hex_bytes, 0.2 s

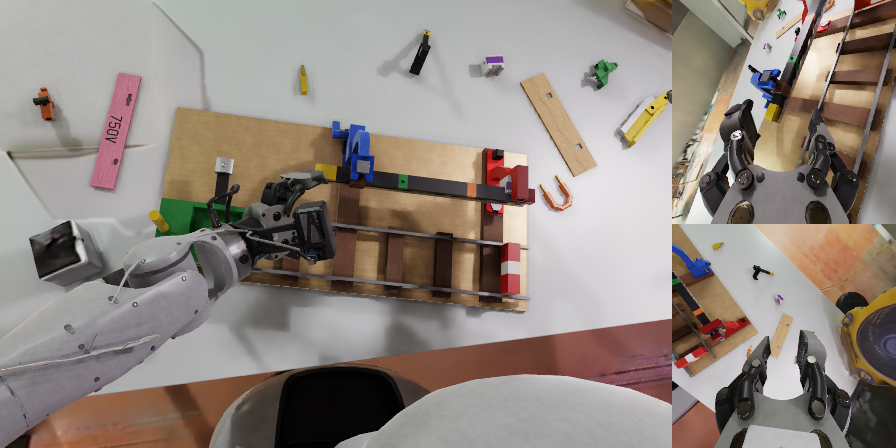R 533 581 342, -47 62 63, 65 -24 72, 37. L 81 742 212, 77 35 54, 31 54 -78, 71. Camera 868, 13 96 24, 99 -14 0

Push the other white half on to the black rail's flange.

8AB7AD8638198867E7AFD800800800800800800693
